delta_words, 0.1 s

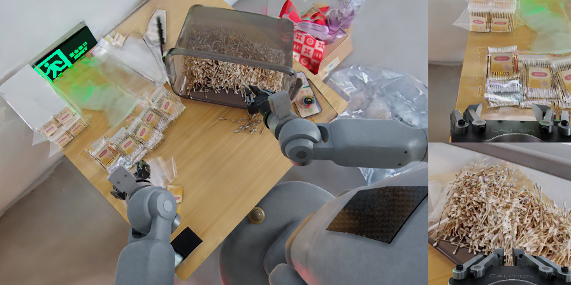R 102 876 405, -31 61 73, 92 -1 40, 13. L -249 894 149, -42 82 39, 68 0 74, 73. Camera 994, 0 97 26, 100 0 0

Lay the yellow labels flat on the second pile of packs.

R left 5 down 2 near 21 tipnear 3 ccw 8 tipright 1 open 6 L right 20 down 6 near 14 cw 6 close 1
